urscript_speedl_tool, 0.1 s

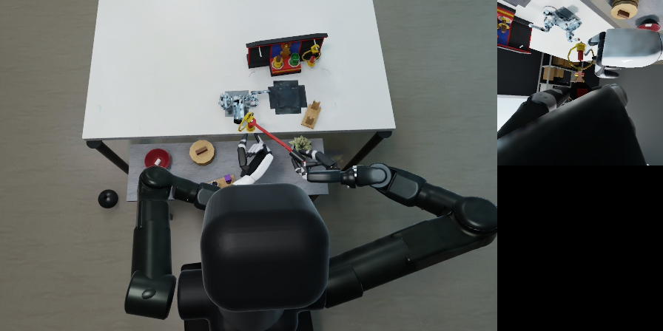R 137 911 317, -62 44 65, -68 12 -72, 21, tips -32 64 206, -23 102 200, -28 70 135, -50 80 129, -71 91 124. L 9 999 421, -9 -4 99, 99 14 10, 19, tips 13 64 213, 7 105 209, 19 64 148, 41 72 143, 64 83 142. Camera 1188, 0 95 30, 100 0 0

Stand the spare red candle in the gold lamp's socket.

speedl(in_tool([0.000, 0.000, 0.000, 0.00, 0.00, 0.00]), a=5) # right
rq_move(255) # right
set_thumb([0.000, 0.000, 0.000]) # right
set_index([0.000, 0.000, 0.000]) # right
set_middle([0.000, 0.000, 0.000]) # right
set_ring([0.000, 0.000, 0.000]) # right
set_little([0.000, 0.000, 0.000]) # right
speedl(in_tool([0.005, 0.001, -0.029, 0.00, 0.00, 0.00]), a=5) # left
rq_move(186) # left
set_thumb([0.000, 0.000, 0.000]) # left
set_index([0.000, 0.000, 0.000]) # left
set_middle([0.000, 0.000, 0.000]) # left
set_ring([0.000, 0.000, 0.000]) # left
set_little([0.000, 0.000, 0.000]) # left
